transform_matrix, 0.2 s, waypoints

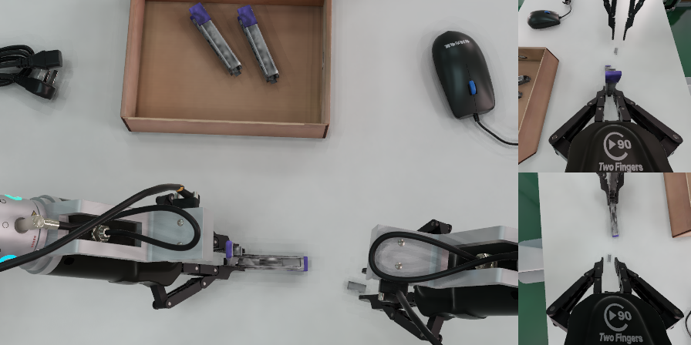R 375 -117 48, 4 48 -87, 98 -17 -5, 25. L 404 34 39, 0 -67 -74, -100 0 0, 16. Camera 299 -2 847, 25 1 -97, 0 -100 -1
right matrix: 0.169 0.985 0.040 0.375 0.859 -0.167 0.484 -0.117 0.483 -0.048 -0.874 0.048; gripper: 0.025
left matrix: -0.001 -1.000 0.000 0.404 -0.741 0.001 -0.671 0.034 0.671 -0.001 -0.741 0.039; gripper: 0.016

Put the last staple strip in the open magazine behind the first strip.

right matrix: 0.168 0.985 0.040 0.374 0.860 -0.166 0.482 -0.116 0.482 -0.047 -0.875 0.047
left matrix: -0.001 -1.000 0.000 0.404 -0.740 0.001 -0.672 0.034 0.672 0.000 -0.740 0.039; gripper: 0.000
